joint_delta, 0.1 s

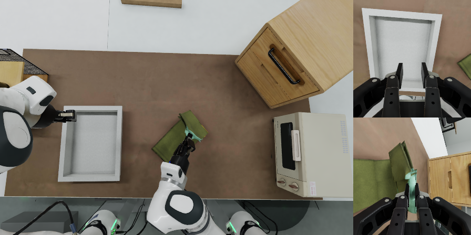R joints 46 2 6 -129 -74 116 52, 485 -51 185, 79 -34 -51, 32 -48 82, 12. L joints 94 -37 -74 -100 -37 87 20, 540 378 319, 1 -1 -100, 9 -100 1, 32. Camera 478 23 897, 12 -3 -99, 1 -100 3

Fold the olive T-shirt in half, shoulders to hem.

R555546552515510380581488 L500500500500500500500499
